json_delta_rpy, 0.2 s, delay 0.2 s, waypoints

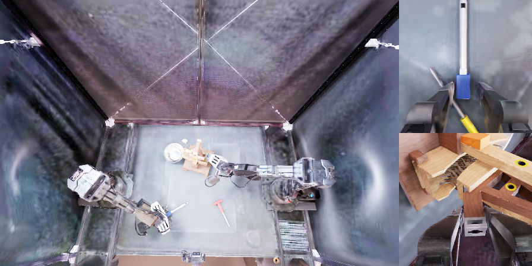R 167 -56 140, 50 57 -65, 17 68 72, 22. L -127 157 19, 12 -15 -98, -86 -50 -3, 32. Camera -165 3 1142, 42 -1 -91, 1 -100 1

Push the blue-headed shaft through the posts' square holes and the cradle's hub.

{"right": {"position": {"x": 0.5, "y": -0.2, "z": -0.4}, "grip": 0.15}, "left": {"position": {"x": 0.5, "y": 0.6, "z": -2.2}, "rotation": {"roll": -0.2, "pitch": 0.2, "yaw": 0.6}}}
